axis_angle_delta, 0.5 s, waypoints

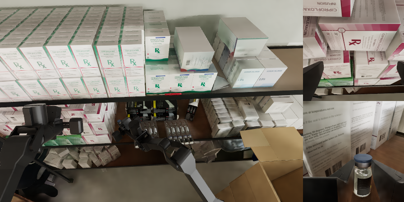R 491 123 47, 71 65 -26, 67 -74 0, 16. L 351 304 289, 76 -2 -65, -3 -100 -1, 86. Camera -44 -36 853, 66 -4 -75, -6 -100 0

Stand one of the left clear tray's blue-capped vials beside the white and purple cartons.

right position: -0.1 -0.1 -0.4; rotation: -0.69 0.72 -0.09 0.8; gripper: 3.2
left position: 0.0 0.0 0.0
